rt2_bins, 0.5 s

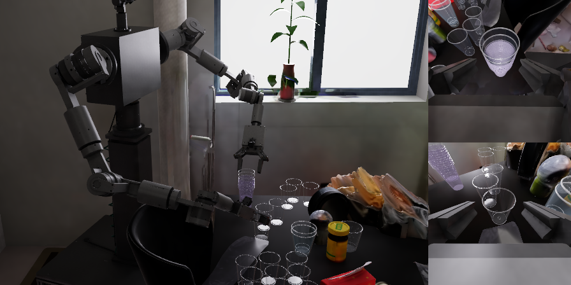R 558 -187 98, 28 77 -58, 94 -35 -1, 74. L 443 105 146, 6 -67 -74, -100 -6 -3, 72. Camera 926 -1682 949, -32 88 -34, 94 34 0

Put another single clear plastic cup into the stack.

0 135 150 113 128 128 128 0 125 134 95 70 128 128 0
